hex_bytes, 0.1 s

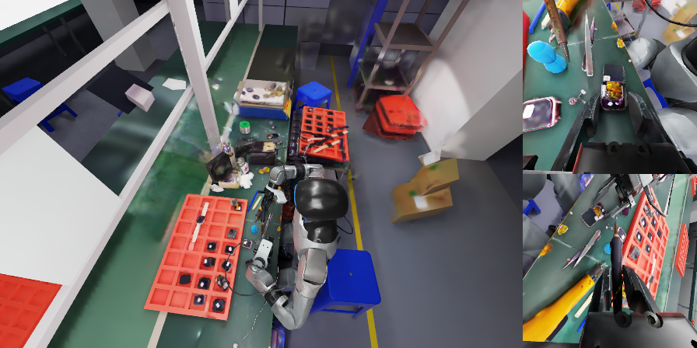R 16 857 424, -35 71 -61, -76 -60 -27, 14. L 30 964 270, 32 65 69, 91 0 -42, 36. Camera 974, 0 81 58, 100 0 0

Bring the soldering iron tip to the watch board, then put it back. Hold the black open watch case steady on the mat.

8337FE8107FF8277D7FFF800800800800800800ADD
